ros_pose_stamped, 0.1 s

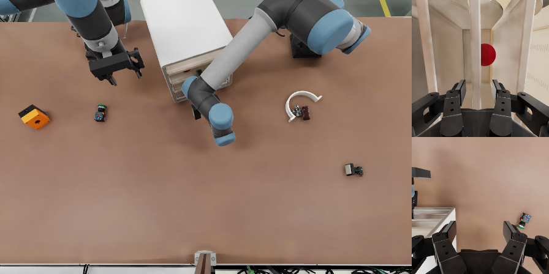R 431 -224 363, -1 0 -100, 34 -94 0, 68. L 293 -6 166, -94 -33 2, 3 -2 100, 39. Camera 834 32 938, -34 -2 -94, 0 100 -2
right_pose: {position: {x: 0.4312, y: -0.2240, z: 0.3629}, orientation: {x: -0.985, y: -0.172, z: 0.004, w: 0.001}}
right_gripper: {position: 0.0679}
left_pose: {position: {x: 0.2928, y: -0.0059, z: 0.1661}, orientation: {x: 0.578, y: -0.395, z: -0.421, w: 0.577}}
left_gripper: {position: 0.0386}

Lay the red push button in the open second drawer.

right_pose: {position: {x: 0.4311, y: -0.2240, z: 0.3630}, orientation: {x: -0.985, y: -0.172, z: 0.004, w: 0.000}}
right_gripper: {position: 0.0677}
left_pose: {position: {x: 0.3048, y: -0.0026, z: 0.1622}, orientation: {x: 0.580, y: -0.393, z: -0.421, w: 0.577}}
left_gripper: {position: 0.0387}
